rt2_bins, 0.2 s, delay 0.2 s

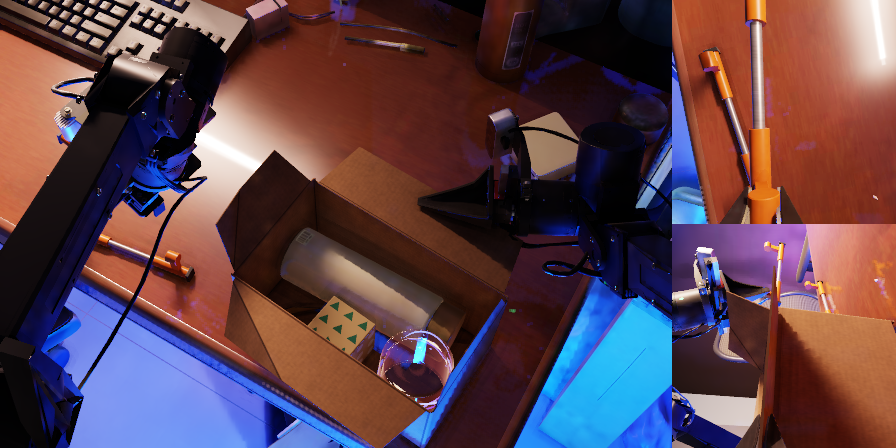R 468 -71 131, 9 99 -8, 15 -9 -99, 3. L 483 231 136, 27 32 -91, 78 -62 2, 13. Camera -5 6 874, 52 3 -86, 2 -100 -2

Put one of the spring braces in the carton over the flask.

0 128 128 128 128 128 128 255 113 115 150 127 129 99 255
